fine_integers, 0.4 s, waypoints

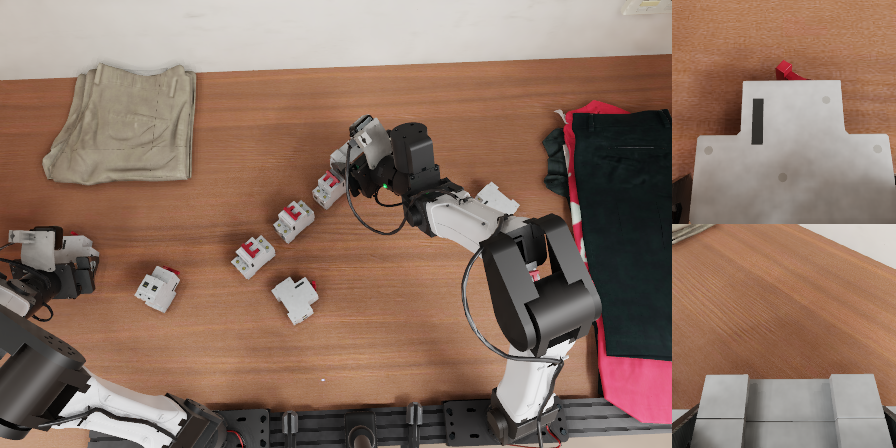R 479 -14 99, 64 58 -49, 67 -74 0, 76. L 311 527 23, 64 -2 -77, -1 -100 2, 90. Camera 28 24 904, 36 0 -93, -4 -100 -1
47910,-1413,9850,-22771,-8748,-13242,7638,31118,52744,2325,29334,-14,10644,8973

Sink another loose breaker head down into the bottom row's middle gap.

47872,-1381,9790,-22822,-8785,-13193,8816,31074,52719,2502,29429,-61,10539,6640
